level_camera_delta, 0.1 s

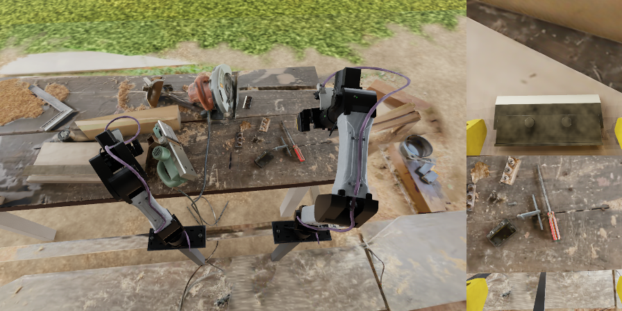R 268 631 481, -4 90 44, 100 1 7, 94. L -479 891 540, -31 75 58, 88 -1 47, 94. Camera 935, -1 87 50, 100 1 0

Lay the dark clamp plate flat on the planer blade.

R500500500 L502479499499500499501
